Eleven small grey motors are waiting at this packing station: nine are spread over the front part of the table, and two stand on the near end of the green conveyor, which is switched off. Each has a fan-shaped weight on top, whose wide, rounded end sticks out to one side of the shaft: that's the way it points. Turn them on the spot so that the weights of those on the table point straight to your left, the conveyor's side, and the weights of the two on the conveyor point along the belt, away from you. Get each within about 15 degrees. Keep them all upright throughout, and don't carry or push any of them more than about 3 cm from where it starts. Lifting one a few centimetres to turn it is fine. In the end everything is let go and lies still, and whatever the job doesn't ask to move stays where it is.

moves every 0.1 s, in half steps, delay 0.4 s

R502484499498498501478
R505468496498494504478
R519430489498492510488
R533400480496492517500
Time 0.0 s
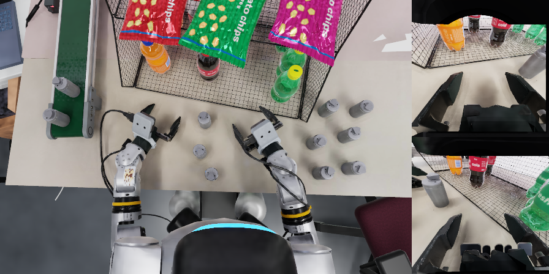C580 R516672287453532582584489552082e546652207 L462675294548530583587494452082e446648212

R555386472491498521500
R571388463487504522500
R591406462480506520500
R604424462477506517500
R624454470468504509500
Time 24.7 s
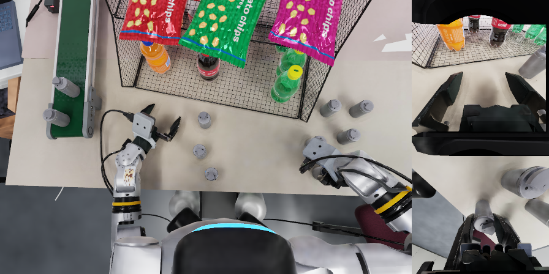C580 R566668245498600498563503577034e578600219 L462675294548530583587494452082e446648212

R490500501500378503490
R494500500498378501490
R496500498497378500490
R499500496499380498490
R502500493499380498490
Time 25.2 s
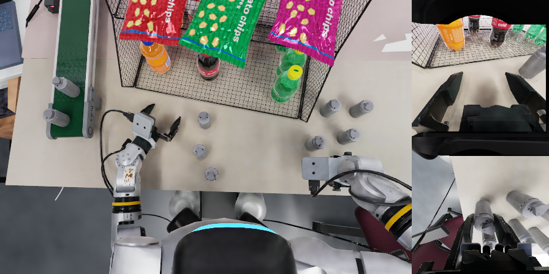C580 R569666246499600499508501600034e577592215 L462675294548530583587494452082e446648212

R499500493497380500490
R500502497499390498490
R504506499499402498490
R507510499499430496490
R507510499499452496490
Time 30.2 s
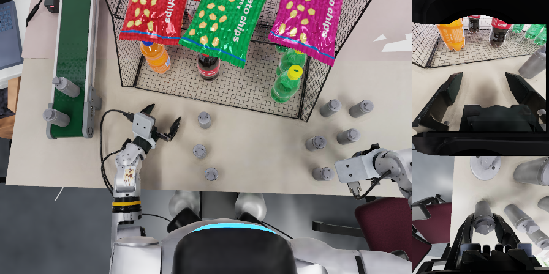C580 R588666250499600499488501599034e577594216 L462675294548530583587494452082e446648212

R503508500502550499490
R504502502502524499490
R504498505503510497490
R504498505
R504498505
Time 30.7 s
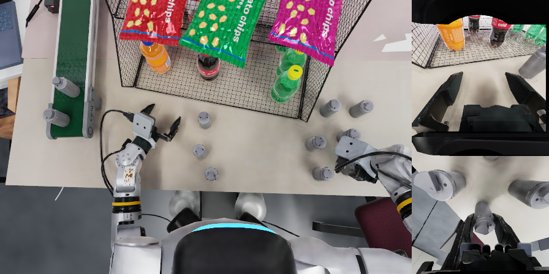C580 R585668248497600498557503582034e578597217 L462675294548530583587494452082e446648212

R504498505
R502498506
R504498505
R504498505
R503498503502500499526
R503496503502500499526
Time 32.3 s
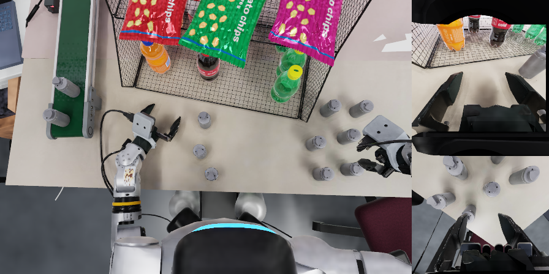C580 R586656257489598516577498564058e577593215 L462675294548530583587494452082e446648212

R516492528512522505500
R505496512507510505500
R497494505
R491496505
R493498504
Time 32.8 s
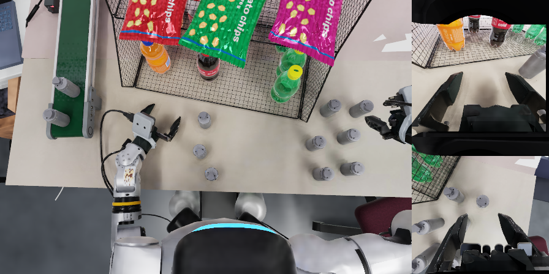C580 R593655282489584554598501518058e577606225 L462675294548530583587494452082e446648212

R494498502
R494498502
R494498502
hold
hold
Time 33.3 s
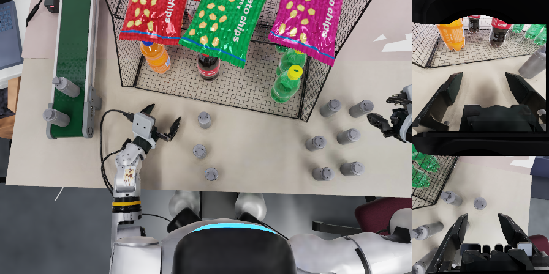C580 R594655283490583556599502515058e577606226 L462675294548530583587494452082e446648212

hold
hold
R498514510
R495530522
R496546532
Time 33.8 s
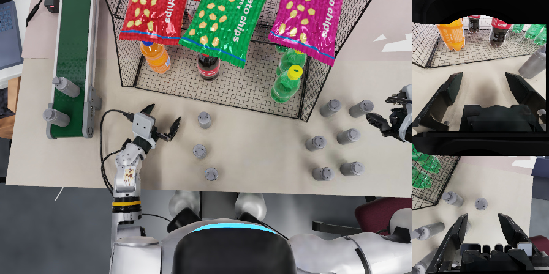C580 R593655283489582556599503515058e577607226 L462675294548530583587494452082e446648212

R500556534
R503552529
R507542520498500494500
R509528508498500494490
R505518503496500495490
R501508502497498497471
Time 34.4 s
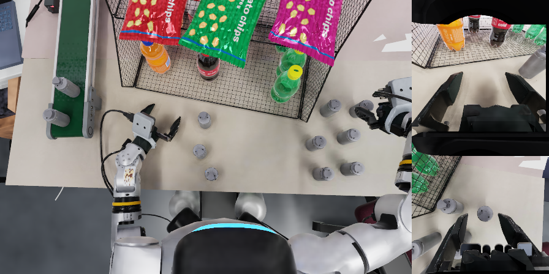C580 R590663290487581557599505516058e575611232 L462675294548530583587494452082e446648212

R500504503499498498476
R498504501499498498488
R498504501499498498492
R497504500497498497492
R498504501497498497492
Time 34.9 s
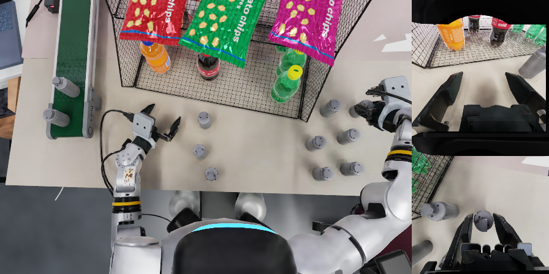C580 R591667292489582557599503515036e572615236 L462675294548530583587494452082e446648212

R498496501499508498490
R500486500499518498490
R499484498498538501490
R500482500500554503490
R498486504504562505490
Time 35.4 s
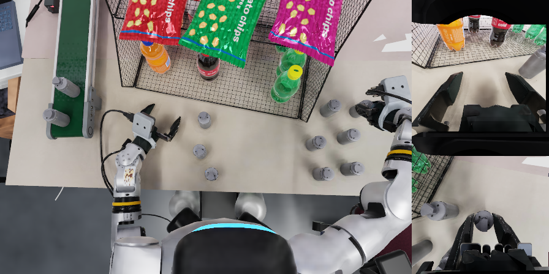C580 R591667292489582556599502516034e572615236 L462675294548530583587494452082e446648212

R498488504504564505490
R494490505504566505490
R497486505505566503490
R500484503505572503490
R503484503507578502490
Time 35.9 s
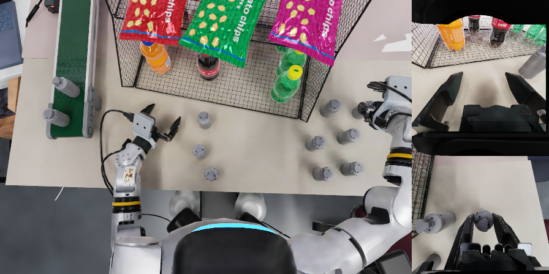C580 R592667292511584554598500481034e573615234 L462675294548530583587494452082e446648212

R504488505507580502490
R508494501506578500490
R508498501504560499490
R510500499504542499490
R507500499503520497490
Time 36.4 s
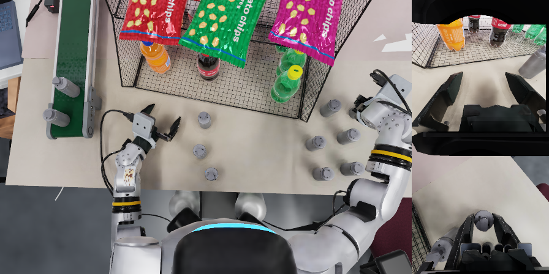C580 R591667294537584541574500433034e569622237 L462675294548530583587494452082e446648212

R504500499502508499490
hold
hold
R502500499500500497526 L502482499497506503478
R502498499500500497526 L503466497495512504478
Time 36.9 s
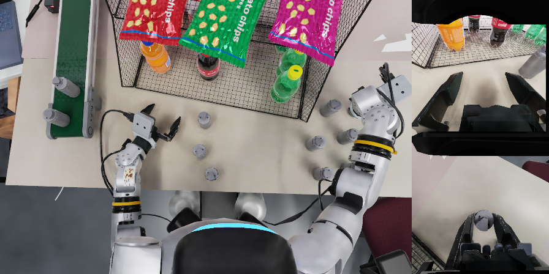C580 R592667296548583527547502412034e564625241 L462675294548530583587494452082e446648212

R496488501500498497518 L515430484483532514488
R490480503 L528404471473550523500
R479450497500492500500 L549412443458572541500
R474422494499490498500 L565436419449582551500
R502408493500492500500 L569476402451582563500
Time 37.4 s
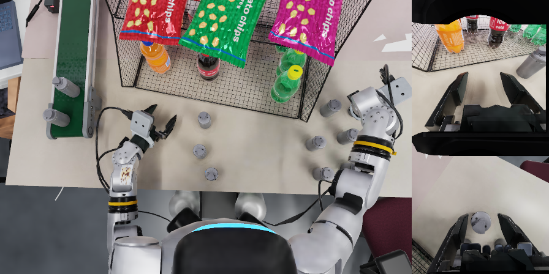C580 R593668295550583526545501411057e564625241 L462671294551533579585495447061e443645214

R533412493503500503500 L567502393455580567500
R542450488504504505500 L555524395465572564500
R535490483501504504500 L543532403475564563500
R518506490 L523534425485546547500
R510502497e495502504 L510524450493534535500
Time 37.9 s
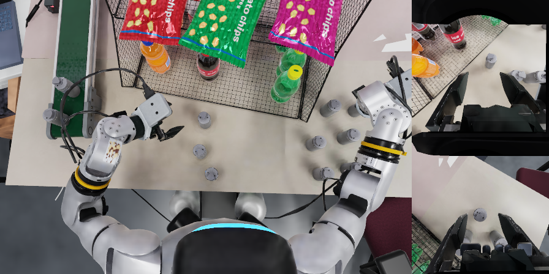C580 R592654294551582527548499412059e566623240 L473651283564570531542502409060e430627234

Re494504505 L497516479497514518500
L500504497501504507500
R501494502 L498498507
R500494503 L499494511
R498496501 L499494511
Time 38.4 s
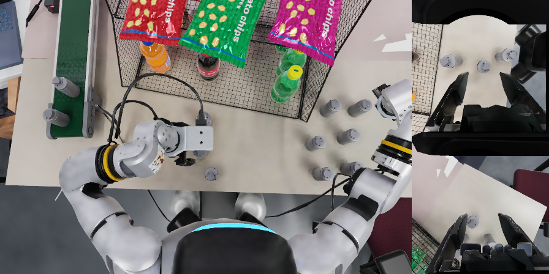C580 R598651292550582527546501411059e568618240 L481654266540591497500497400060e435615249

L500494513504496499500
L499494511
L499496508
L500498506
hold
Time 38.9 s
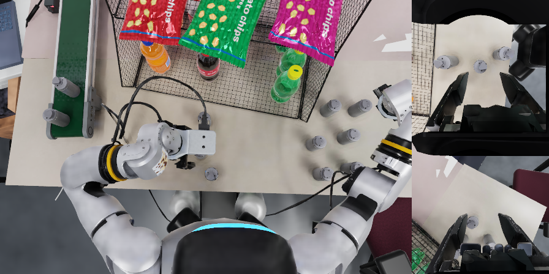C580 R598650292550582527546501411059e568619240 L481655265537593495497496400060e436615249

hold
hold
hold
L503518500
L506534500
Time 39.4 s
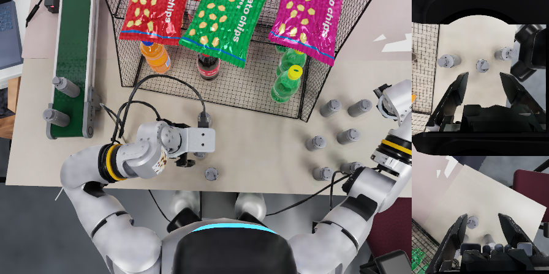C580 R598650292550582527546501411059e568619240 L481655266537593496499497400060e436615249

L510558499
L513570500
L514562498498500501488
L512546498498500501488
L506524498500500500471
L502512496500500500476
L502506496500502500488
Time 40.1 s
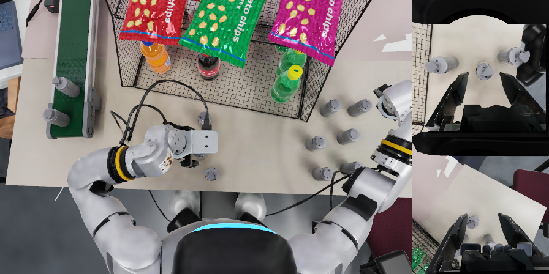C580 R598650292550582527546501411059e568619240 L483664266538593497499497400058e437620248

L502504496500502500492
L502504496500502500492
L500504497500502500492
L502496496500514500490
L502486496498526501490
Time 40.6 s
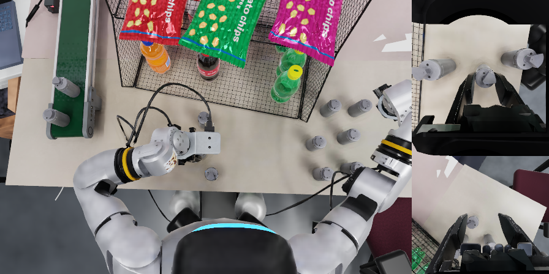C580 R598650292550582527546501411059e568619240 L484668266538593497499497400034e438623248

L502486493498556501490
L502490490497582500490
L500500487497602500490
L501504486497612500490
L498504488497616500490
L495502491499616498490
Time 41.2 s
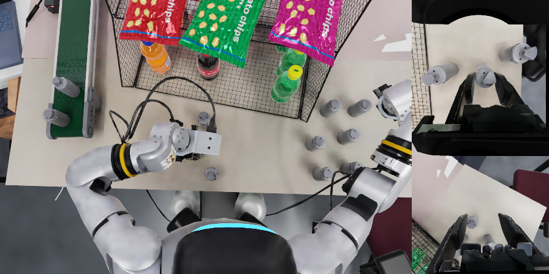C580 R598650292550582527546501411059e568619240 L484665268536593490479498402034e437618249

L492502494500616500490e540484532
L492500496500614500490e548480535
L490500495497614500490
L491504489493612501490
L492504496496602498490
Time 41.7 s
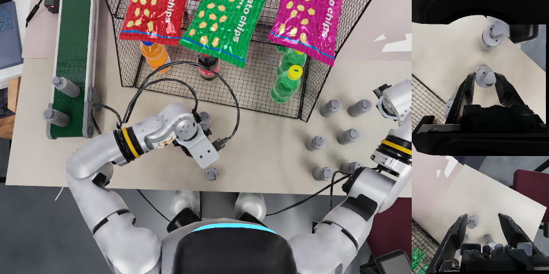C580 R598650292550582527546501411059e568619240 L486666268517593466414497450034e441614253

L493508498497592500490
L492512496496564501490
L493514498496544501490
L494508500497520500490
L497502500499508498490e508490504
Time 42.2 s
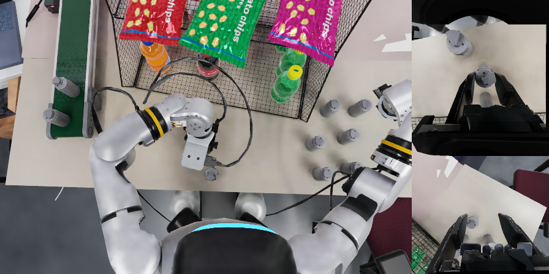C580 R598650292550582527546501411059e568619240 L488666268488593465403497525034e452611260

Le504490502
L499502496
hold
hold
hold
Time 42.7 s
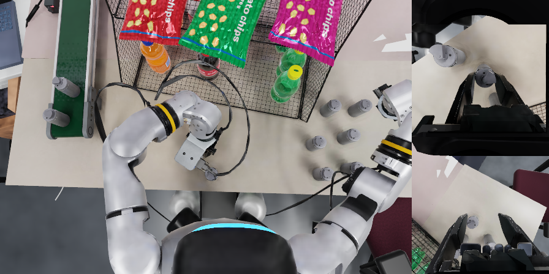C580 R598650292550582527546501411059e568619240 L488668267478593470417498555034e458611261

L500500497498500501526
L500498497498500501526
L505484503502498499518
L509470511505494496500
L515440537517478489500e490432501
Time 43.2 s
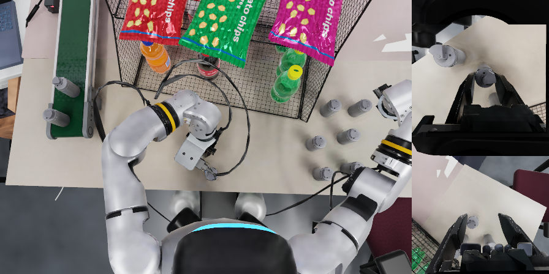C580 R598650292550582527546501411059e568619240 L488668267478593469416498555038e458609261

L521418558527464482500e480414496
L521436587538450480500
L522470597541442481500
L517492588535458486500
L510500568523474491500
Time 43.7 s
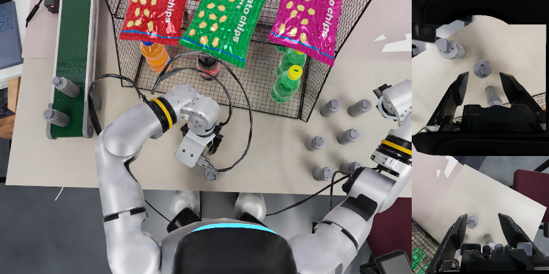C580 R598650292550582527546501411059e568619240 L489661272482595475412496548059e458604262

L505500537512490495500
L504498520506496498500
L504494507
L505494503
L504494502
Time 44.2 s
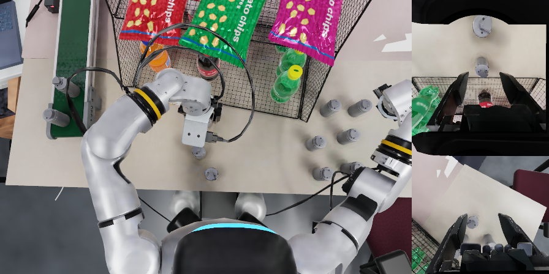C580 R598650292550582527546501411059e568619240 L490655289495600494402496519059e455598261

L504494502
L503496503
L503496503
hold
hold
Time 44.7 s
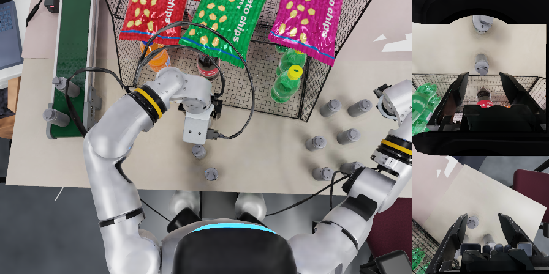C580 R598650292550582527546501411059e568619240 L490655290496600495402496518059e456599261

hold
hold
L501518502
L503534503
L501556504
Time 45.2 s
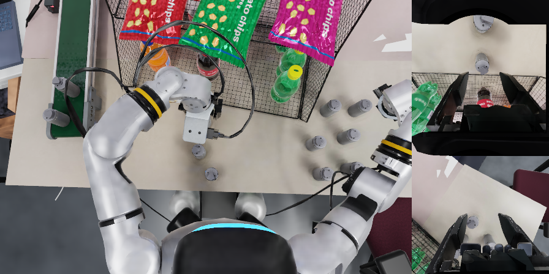C580 R598650292550582527546501411059e568619240 L491655290496600496402497518059e456599261

L500568506
L497560505501498502489
L497544505503498500489
L495522504503498500471
L496512501500500500476
L497504500500500500487
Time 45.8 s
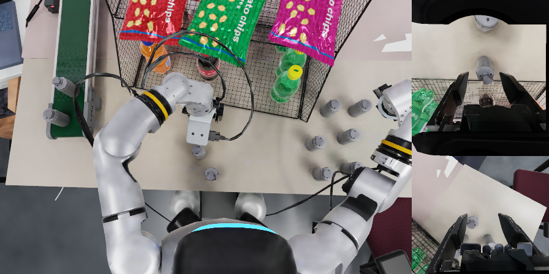C580 R598650292550582527546501411059e568619240 L492663290497600495402498519059e458603262

L499504498498500501492
L499504498498500501492
L499504498498498501492
L499496498500486500490
L499488498500474500490
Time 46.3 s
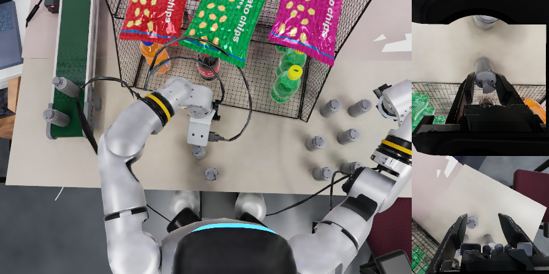C580 R598650292550582527546501411059e568619240 L491668291497600496402498519034e459606262

L500486497499448498490
L503486497499426498490
L505492496499408498490
L506496495499400498490
L505498496499398498490
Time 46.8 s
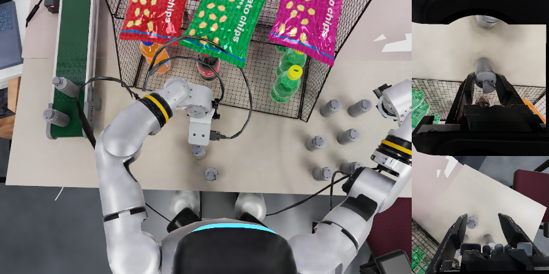C580 R598650292550582527546501411059e568619240 L490667292497600496400497508034e457606262

L502496499499396498490
L500502500500406500490
L502508499500414500490
L501510502502438499490
L500508503502458499490
